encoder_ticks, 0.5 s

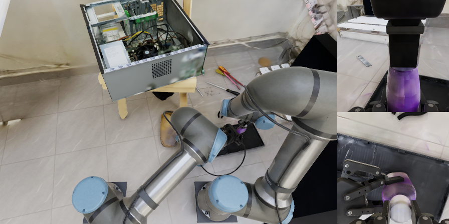R joints -103 -116 -129 -26 90 -41, 400 -463 173, -1 -1 -100, 47 -89 0, 30. L joints -137 -170 -89 55 80 5, 399 -462 97, 48 -79 -37, -85 -52 0, 37. Camera -113 -17 1182, 51 -2 -86, -1 -100 2
874,729,576,1748,3067,1582,30,489,116,1038,2670,2960,2101,37

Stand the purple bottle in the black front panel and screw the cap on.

868,729,579,1748,3082,2122,48,489,116,1038,2669,2960,2101,0
